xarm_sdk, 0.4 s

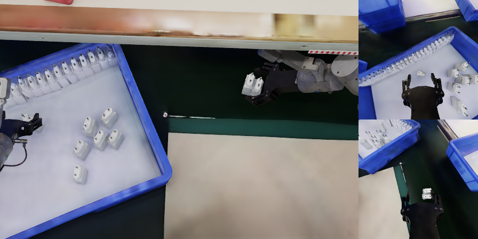R 547 -156 108, 20 64 -74, 95 -31 0, 70. L 435 401 129, 67 6 -74, -1 -100 -9, 70. Camera 120 17 1102, 32 1 -95, 3 -100 0
right.set_servo_cartesian([546.6, -155.5, 108.2, -179.7, -42.4, 72.0])
right.set_gripper_position(843)
left.set_servo_cartesian([435.1, 400.9, 129.4, -172.9, -41.9, -5.6])
left.set_gripper_position(842)

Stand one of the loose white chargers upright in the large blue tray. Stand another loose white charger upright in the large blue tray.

right.set_servo_cartesian([558.0, -175.8, 107.9, -179.7, -42.3, 71.8])
right.set_gripper_position(846)
left.set_servo_cartesian([435.0, 401.0, 129.2, -172.9, -41.9, -5.6])
left.set_gripper_position(850)
